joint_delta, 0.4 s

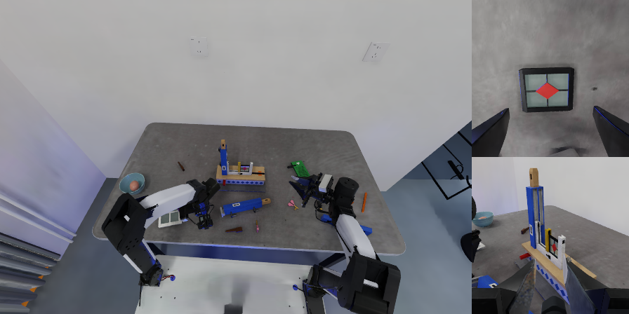R joints -14 70 37 17 -70 -15, 324 -214 242, 54 83 -13, 84 -55 -4, 24. L joints -36 94 60 -52 -1 -142, 238 139 50, 2 -1 -100, 95 30 2, 75. Camera -105 -5 890, 64 3 -77, 5 -100 1

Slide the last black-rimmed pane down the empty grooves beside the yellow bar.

L505499498489507507501
